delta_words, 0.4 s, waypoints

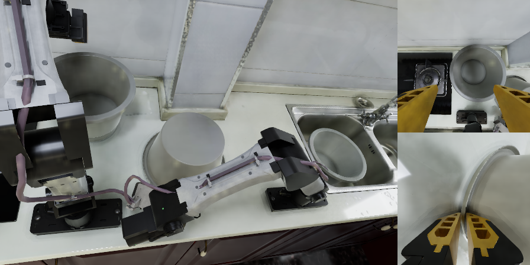R 85 686 286, 5 81 58, 18 -58 79, 8. L -223 374 481, -9 86 50, 98 0 18, 94. Camera 703, 19 78 60, 97 -23 0

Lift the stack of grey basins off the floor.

R left 10 up 57 tipnear 10 cw 12 tipleft 3 close 8 L right 4 down 1 near 1 tipright 1
